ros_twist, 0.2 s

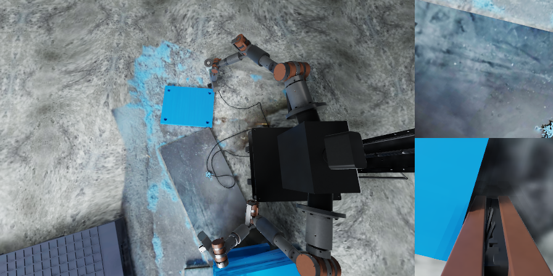R 361 -725 22, 0 -1 -100, 20 -98 1, 0. L 467 440 360, 29 -1 -96, 58 -80 19, 72. Camera 444 62 1497, -1 -21 -98, -100 3 0

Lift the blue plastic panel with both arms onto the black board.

right_twist: {linear: {x: -0.001, y: 0.010, z: 0.024}, angular: {x: 0.00, y: 0.00, z: -0.01}}
right_gripper: {position: 0.000}
left_twist: {linear: {x: 0.000, y: 0.000, z: 0.000}, angular: {x: 0.00, y: 0.00, z: 0.00}}
left_gripper: {position: 0.071}
